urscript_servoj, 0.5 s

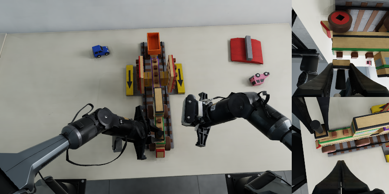R joints 28 75 -47 30 53 -66, 198 -101 160, 10 49 -87, 98 -19 0, 0. L joints -41 85 -42 -64 37 -84, 167 -2 138, 1 -70 -71, 100 1 1, 31. Camera -25 34 827, 43 -1 -90, -3 -100 0
servoj([0.4843, 1.3134, -0.8205, 0.5152, 0.9164, -1.1600]) # right
rq_move(255) # right
servoj([-0.7086, 1.4851, -0.7318, -1.1251, 0.6388, -1.4668]) # left
rq_move(177) # left

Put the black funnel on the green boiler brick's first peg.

servoj([-0.7195, 1.5087, -0.7288, -1.1572, 0.6337, -1.4358]) # left
rq_move(255) # left
